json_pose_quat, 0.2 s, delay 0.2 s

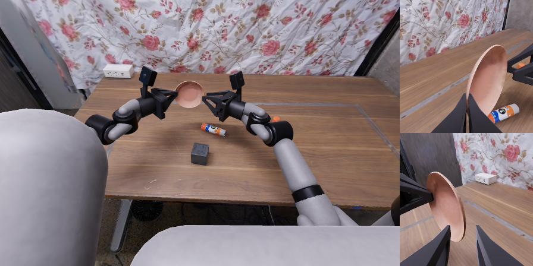R 597 39 175, 56 83 -1, 82 -55 -16, 26. L 596 146 188, 70 -70 -11, -71 -71 1, 2. Base. Camera 63 61 561, 69 0 -72, 0 -100 0
{"right": {"position": [0.597, 0.039, 0.175], "rotation": [0.378, -0.652, -0.283, -0.593], "gripper": 0.026}, "left": {"position": [0.596, 0.146, 0.188], "rotation": [0.257, 0.690, -0.284, 0.614], "gripper": 0.002}, "base": [0.000, 0.000, 0.000]}

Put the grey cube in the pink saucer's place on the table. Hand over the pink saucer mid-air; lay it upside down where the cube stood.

{"right": {"position": [0.602, 0.047, 0.176], "rotation": [0.380, -0.651, -0.284, -0.592]}, "left": {"rotation": [0.258, 0.690, -0.284, 0.614], "gripper": 0.000}}
